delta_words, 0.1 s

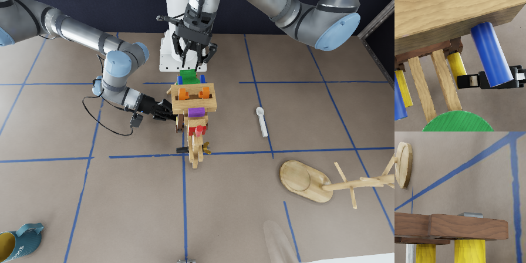R -59 638 360, 89 44 -14, -45 90 0, 34. L -4 418 436, -17 98 -13, -97 -14 22, 42. Camera 703, 4 91 41, 100 -5 0

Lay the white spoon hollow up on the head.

R left 56 up 28 away 7 tipaway 0 open 1 L right 0 tipaway 0
